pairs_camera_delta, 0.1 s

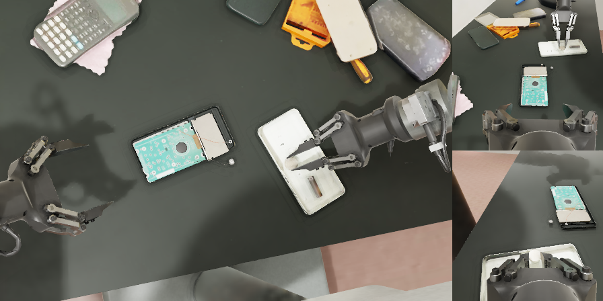R 113 19 866, -77 36 53, -38 -92 7, 21. L -178 34 725, 55 -19 81, 42 91 -7, 86. Camera 858, 16 -15 -98

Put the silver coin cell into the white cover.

R: position x=+17 y=+1 z=+11 rotation rx=+0.0 ry=+0.3 rz=+0.3 grip=-4 | L: position x=+0 y=+0 z=+0 rotation rx=+0.0 ry=-0.1 rz=+0.0 grip=+1
